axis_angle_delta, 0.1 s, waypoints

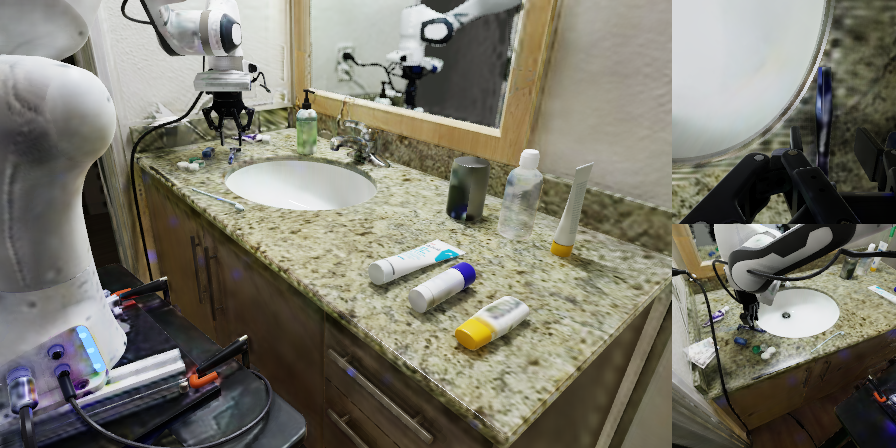R 573 428 50, -1 0 -100, -73 69 1, 43. Camera -98 -579 373, 66 61 -43, 68 -73 2

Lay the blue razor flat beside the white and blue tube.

position: -0.2 -0.1 0.1; rotation: -0.34 -0.38 -0.86 0.4; gripper: 4.3
